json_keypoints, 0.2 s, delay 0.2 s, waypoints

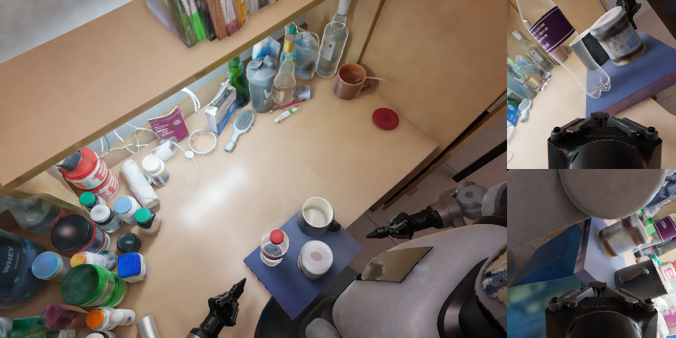R 110 -193 44, 42 82 -37, 58 7 81, 0. L 256 164 52, 23 -90 -36, -81 2 -58, 0. Camera 173 202 995, 31 -27 -91, -65 -76 0
{"right": {"points": [59.0, -292.1, 89.0, 104.1, -193.8, 36.1, 115.8, -192.4, 52.2]}, "left": {"points": [228.1, 272.1, 95.5, 248.0, 164.1, 46.1, 264.3, 163.6, 57.6]}}

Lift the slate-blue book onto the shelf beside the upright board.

{"right": {"points": [58.5, -296.6, 82.2, 106.2, -196.3, 35.7, 116.1, -195.0, 53.0]}, "left": {"points": [183.8, 275.7, 90.8, 219.3, 169.8, 46.0, 233.9, 170.8, 59.6]}}
